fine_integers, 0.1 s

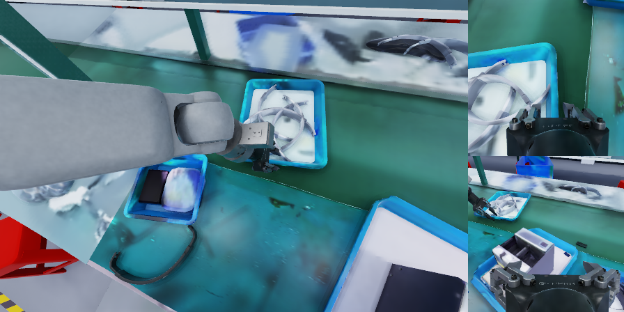R 295 -471 273, 75 29 -59, 35 -94 -1, 102. L 640 -4 26, 27 -44 -85, -96 -17 -22, 38. Camera 434 -7 504, 35 26 -90, 34 -93 -14
29508,-47125,27336,-26222,-4697,-13256,10180,63969,-401,2648,21562,-19119,7791,3831

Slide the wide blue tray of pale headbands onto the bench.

29508,-47125,27336,-26222,-4697,-13255,10180,63936,-419,2057,21475,-19186,7764,0
